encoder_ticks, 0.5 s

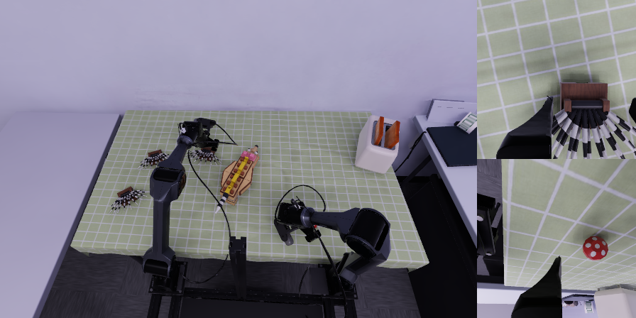R joints 54 91 -41 -30 66 -40, 181 -218 53, 21 -51 -83, 93 38 0, 90. L joints -8 131 -113 -4 54 8, 540 211 58, 33 -9 -94, -25 -97 1, 85. Camera -195 18 1016, 57 4 -82, 3 -100 -2
2664,3082,1582,1711,2801,1598,90,1960,3539,761,2006,2662,2134,85

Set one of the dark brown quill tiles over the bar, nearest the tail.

2664,3082,1582,1711,2801,1598,91,1957,3588,752,2005,2625,2134,85
